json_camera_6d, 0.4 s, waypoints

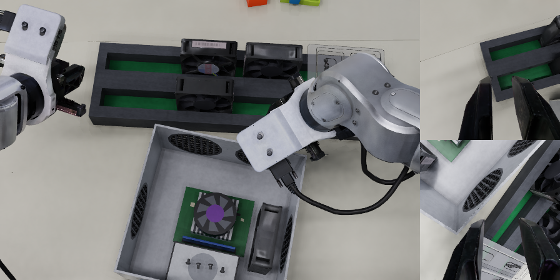R 87 -12 642, -27 21 94, -53 -85 4, 31. L -172 -89 637, 26 -40 88, 94 32 -13, 17. Camera 721, 0 -34 -94
{"right": {"position": [0.087, -0.012, 0.642], "rotation": [-0.806, 0.487, -0.337, -0.528, -0.849, 0.035], "gripper": 0.031}, "left": {"position": [-0.172, -0.089, 0.637], "rotation": [0.232, -0.859, -0.457, 0.939, 0.321, -0.127], "gripper": 0.017}}

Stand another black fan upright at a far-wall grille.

{"right": {"position": [0.100, -0.102, 0.675], "rotation": [-0.958, 0.066, -0.280, -0.038, -0.994, -0.104], "gripper": 0.030}, "left": {"position": [-0.172, -0.089, 0.637], "rotation": [0.230, -0.859, -0.456, 0.939, 0.320, -0.129], "gripper": 0.018}}
